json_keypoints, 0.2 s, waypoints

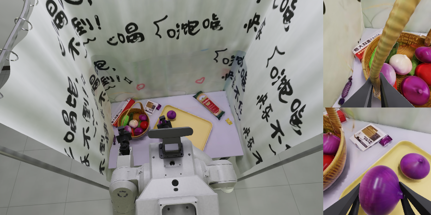R 486 10 102, 77 19 -61, 27 -96 5, 61. L 428 310 151, 85 17 -50, 19 -98 0, 11. Camera -118 45 1492, 47 -3 -88, -8 -100 -2
{"right": {"points": [394.3, -12.9, 175.9, 475.4, 48.4, 100.3, 497.3, -29.2, 104.1]}, "left": {"points": [326.5, 289.5, 210.6, 431.5, 294.4, 150.8, 425.4, 325.0, 150.8]}}

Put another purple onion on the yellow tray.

{"right": {"points": [390.1, -26.3, 168.7, 475.0, 14.3, 91.6, 485.2, -24.2, 92.9]}, "left": {"points": [326.8, 289.8, 211.3, 431.1, 297.0, 150.8, 426.0, 322.7, 150.8]}}
